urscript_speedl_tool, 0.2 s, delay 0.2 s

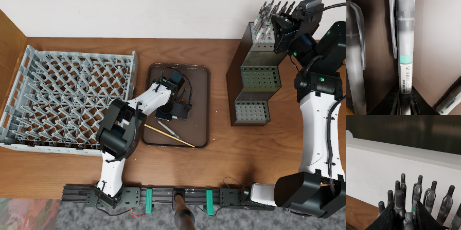R 289 476 455, -37 11 92, 93 -3 37, 18. L -37 889 319, -3 100 -2, -23 -2 -97, 10. Camera 906, -1 94 34, 100 1 0

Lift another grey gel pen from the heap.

speedl(in_tool([0.003, -0.001, -0.002, 0.03, 0.00, -0.01]), a=5) # right
rq_move(255) # right
speedl(in_tool([0.035, -0.012, -0.216, 0.13, 0.15, -0.53]), a=5) # left
rq_move(255) # left
